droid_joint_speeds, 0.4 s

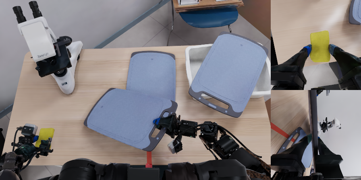R joints 4 45 -41 86 -53 -9 42, 222 -29 166, 26 93 -27, 29 19 94, 9. L joints 29 -70 15 57 -59 -32 -6, 187 435 87, 58 -10 -81, -17 -99 1, 51. Camera -3 1 994, 40 5 -91, -1 -100 -6

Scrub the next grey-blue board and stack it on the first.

[-0.04, 0.20, 0.16, 0.46, 0.60, 0.84, -0.22, 1.00, 0.00, 0.00, 0.00, 0.00, 0.00, 0.00, 0.00, 0.89]
